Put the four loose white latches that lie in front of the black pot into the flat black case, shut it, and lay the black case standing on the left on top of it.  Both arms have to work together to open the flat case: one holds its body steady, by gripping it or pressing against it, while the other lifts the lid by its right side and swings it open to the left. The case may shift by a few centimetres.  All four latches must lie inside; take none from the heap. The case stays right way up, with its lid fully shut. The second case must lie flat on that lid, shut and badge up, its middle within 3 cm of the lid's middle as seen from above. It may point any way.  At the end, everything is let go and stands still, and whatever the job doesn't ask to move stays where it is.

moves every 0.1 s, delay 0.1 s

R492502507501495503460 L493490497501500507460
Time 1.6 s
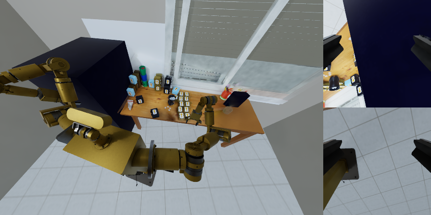C554 R581728361501600498595499468091e601676316 L318654384517583554436467569091e330580392

R481507512500489507460 L487479494501501513460
R469510520502482511460 L482467490501499522460e547489483
R459513527504476514460e496499504 L479459487501496528460e562494481
R455513527505475514464e494500505 L485459488500493530465
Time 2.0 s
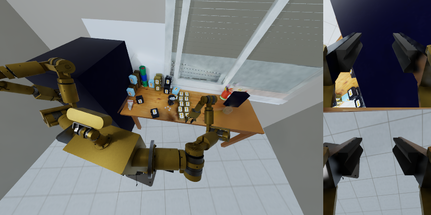C554 R573730369490599502599510489038e599676318 L311644380495584554443453568038e341578389

R456512525505476513478 L490463488498489530478
R451512525507475513495 L494468489496486530495e557539509
R450511523508475512500 L498472491496485528500e551548514
R449511521508476511500 L504476492495485528500
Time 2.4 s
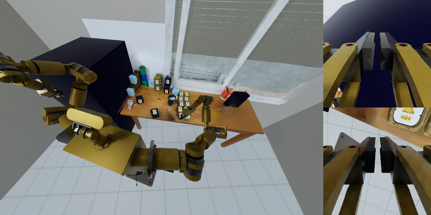C554 R555734383471596506592526529006e595677321 L306629375450573546456433560007e363589389

R447510521509477511500 L508480493495483526500
R447509520511477510500 L512484495494483526500
R447508519511477509500 L515487495493483527500e514576521
R446508519512477508500 L520491496493483528500e511583516
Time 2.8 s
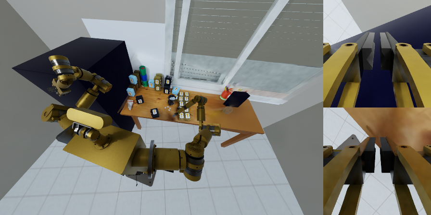C554 R536737394456589509571529564006e587680326 L310620372416549525471422555008e374614397

R445507520513478508500 L524494498492485528500
R446506519515479507500 L528499501492489528500
R446505519516480506500 L532503502492492529500
R454505516514483505500 L535509504492497529500e498588483
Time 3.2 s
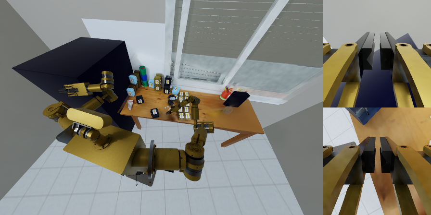C554 R518739403446583512547518586006e578682330 L319617371402517506490419558008e375642402

R459504513512485504500 L536514507492501529500e497588474
R468504509509489503500 L538521510489506529500
R476503504506493502500 L537524510489509528500
R486503499502496501500 L538527511490511528500
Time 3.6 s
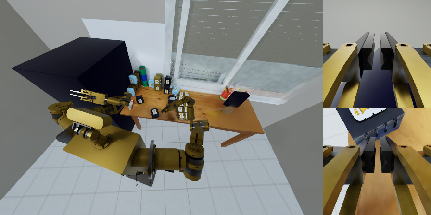C554 R502739412439577517526500597006e571684332 L336623373405470509529431566008e372678391

R492503496 L539531512490513528500e473568452
R495503495 L539534513489515527500e467565447
R495502495 L539539514487515527500
R495503495 L538540513489516525500
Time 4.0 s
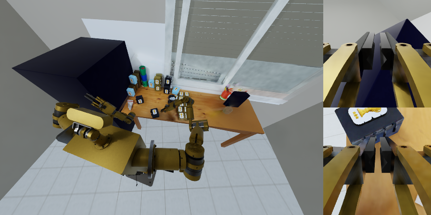C554 R501739412439577517524498597006e569684333 L353635379429438533565459564008e361703373

R495503495 L538542514490516525500e456534460
R497502497 L538543513490516523500e454530459
R498501499 L537547514488515522500
L536546514489515519500
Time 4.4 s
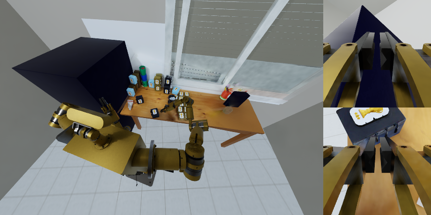C554 R500740412438577516524499597006e569684333 L369650384460426555586490549008e347715359

L536546513490515518500
L537548513489515517500e466508478
L535547513489515514500e469505481
L535550515487514512500
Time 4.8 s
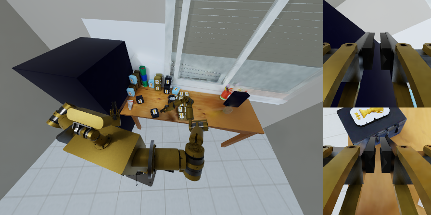C554 R500740412438577516523499597006e569684333 L387669390496430572594521525008e333719351

L536548514487514511500
L537548514486514509500
L534546514485512506500
L536546513484512505500
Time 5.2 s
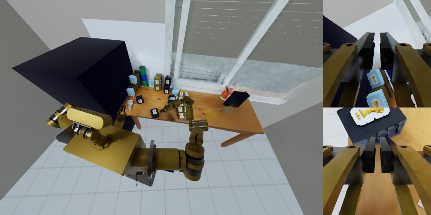C554 R500740412438577516523499597006e569684333 L406693396527451583591540494008e325720348

L536547514483512504500
L536546515482512502500
L535545515481511500500
L536544515480510499500
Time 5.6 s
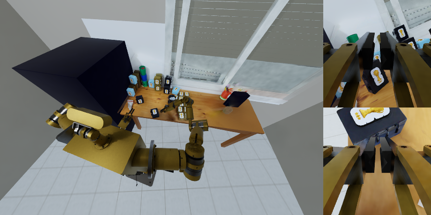C554 R500740412438577516523499597006e569684333 L421712400544473586586540469008e323719349

L537544515479509499500
L535542515479508498500
L534540515479508496500
L531535515480506496500
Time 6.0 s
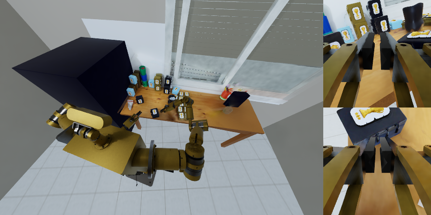C554 R500740412438577516523499597006e569684333 L440736405559503581579522442008e324718354

L528531514482505497500
L520521512487503496500
L514514511490501497500
L506506508495500499500
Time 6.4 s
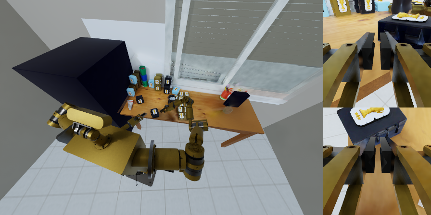C554 R500740412438577516523499597006e569684333 L451748408565520573574502433008e325717359

L500498506
L499498504
L499498504
L498498504
L499499503
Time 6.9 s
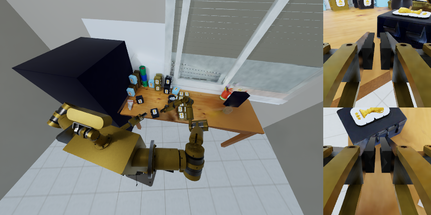C554 R500740412438577516523499597006e569684333 L452750409565522572574500433008e326716360

hold
hold
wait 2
R503508495500497500500 L505504506500502500500
R505516490500493500500 L510508512501503500500
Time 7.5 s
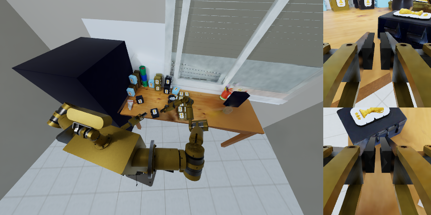C554 R500740412438577516523499597006e569684333 L452749409565522573574500433008e326716360

R503525488500493500500 L515510519501503500500
R499530489500494501500 L520511521501504500500
R493525491499497500500 L520506517501503500500
R487515494 L518501511
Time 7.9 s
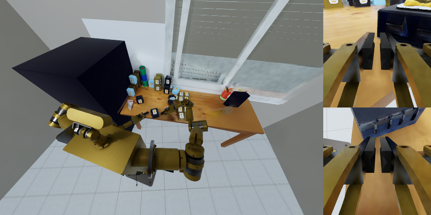C554 R500751407437577509513498599006e568686332 L458755417569521569571500429008e329714366

R487506493 L514499507
R490502491 L509498507
R491501490 L506499509
R491501489 L506499510
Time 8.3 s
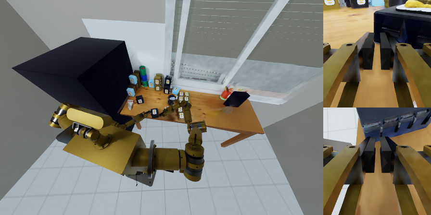C554 R495753404437577509513499599006e567689330 L463755421570521569570500429008e334713368

R491501491 L506499509
R492501493 L506499507
R500501496 L497499503
R508501498 L488499499
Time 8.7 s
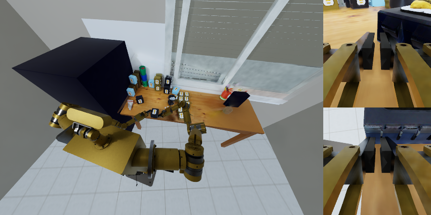C554 R492753401437577509512499599006e567691328 L465755424570521569570500429008e336713369

R510496503500500500540 L486501486
R510491508500500500540 L486502475
R508486513500501500540 L488503462500500501540
R506483517500501500540 L488503453500500501540
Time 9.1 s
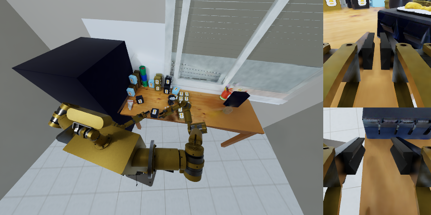C554 R495751402437577508512499599044e568690329 L460754417569520569571501429014e331714366

R504482517500500500534 L491502455499503500540
R503483516500500500520 L495501462498505500540
R502485513500500501507 L499496478499509500532
R501487511 L505493489500512500518
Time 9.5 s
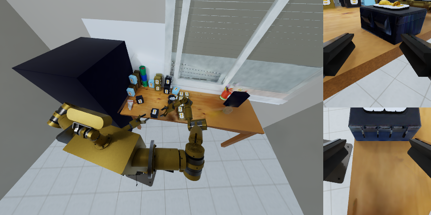C554 R498745408437577508513500599083e566683334 L458753400573521564566500425071e326716361

R496498507 L504493499501511501505e482490519
R491508504 L505493501501509500500
R493507501 L501496503501505500500
R497502499 L499498503
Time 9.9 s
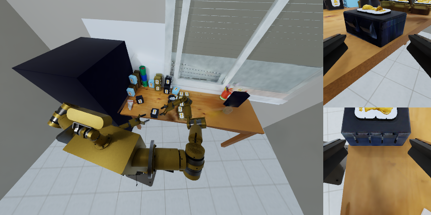C554 R496744411436577509513499599083e564681337 L460751398582521553554500416082e320713368

hold
hold
hold
R498501499 L504503502
R495502499500501500500 L508505504
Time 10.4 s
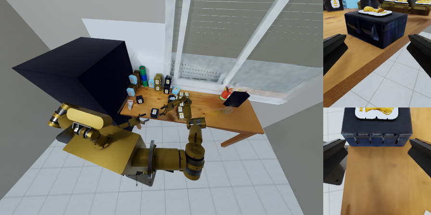C554 R496745411436577509513499599083e564681337 L460750398583521553554501416082e319712369

R492511500500502500500 L514506507499500501500
R491519500 L519506509
R491517499 L520504510
R491512499 L519503511
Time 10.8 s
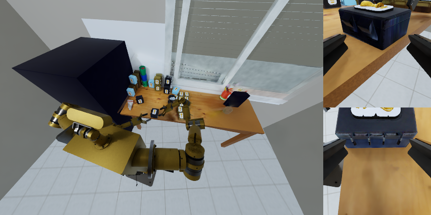C554 R493750412436577510515499599083e562683335 L465753402582522552553500415082e325712370

R494506500500500500495 L517502509
R498502499500500500495 L515502508
R500500500500500500495 L511501506500500499495
R500500500500500500495 L508500504500500500495
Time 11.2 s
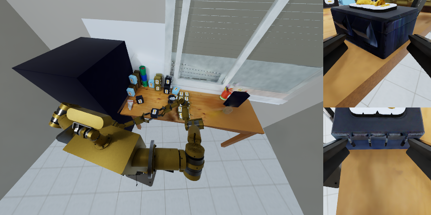C554 R491752411436577510515499599079e561684335 L472755406582522552554500416081e331712371

R499499500500500500495 L505500502500500500495
R500500500500500500495 L502499500500500500495
R500500500500500500495 L500500500500500500495
R500500500500500500495 L500500500500500500495
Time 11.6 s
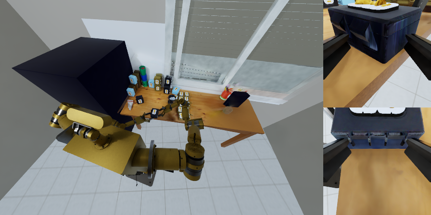C554 R491752411436577510515499599075e561684335 L473755407582522552554500416075e333712372

R500500500500500500495 L500501500500500500495
R500500500500500500509 L500500500500500500495
L500500500500500500495
L500500500500500500495
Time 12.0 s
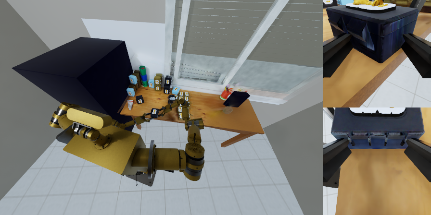C554 R491752412437577510515499599075e561684335 L474755406583522552553500415069e333712372

L500500500500500500495
L500500500500500500495
R500495500499500494506 L500500500500500500508
R501490500499500489500
